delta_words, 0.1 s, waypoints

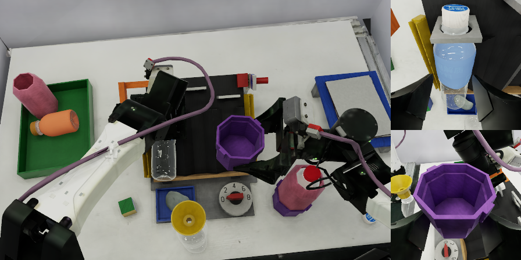R 77 608 256, -100 0 8, 8 0 100, 75. L -95 740 363, -6 83 56, 100 4 6, 66. Camera 888, -2 90 44, 100 2 0

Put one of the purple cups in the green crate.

R right 0 tipaway 0 close 40 L left 5 up 64 near 27 tipright 1 close 3
